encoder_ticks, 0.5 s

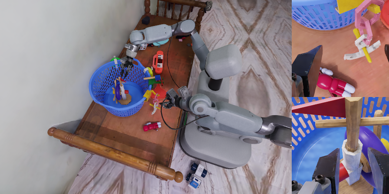R joints -114 -67 75 65 98 -20 -56, 625 18 292, 16 69 -71, 97 -23 0, 27. L joints 13 77 -22 -135 -133 42 40, 276 176 369, 58 -31 -75, -53 -85 -6, 56. Camera 241 638 1180, 16 -49 -86, -95 -31 0
745,1282,2900,2789,3162,1817,1414,27,2200,2928,1798,507,540,2530,2509,56

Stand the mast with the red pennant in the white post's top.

790,1301,2890,2755,3146,1791,1338,60,2134,2947,1914,569,734,2537,2700,57
